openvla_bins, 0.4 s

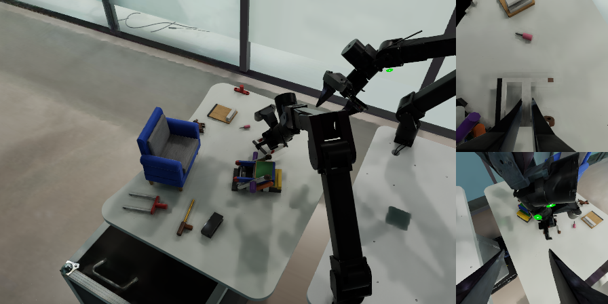R 297 -121 1225, -66 72 23, -50 -64 58, 74. L 142 -29 1340, -24 28 93, 84 -41 35, 14. Camera 1024, 0 -66 -75

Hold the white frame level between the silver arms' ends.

128 128 128 128 128 128 201 127 132 139 129 129 131 0
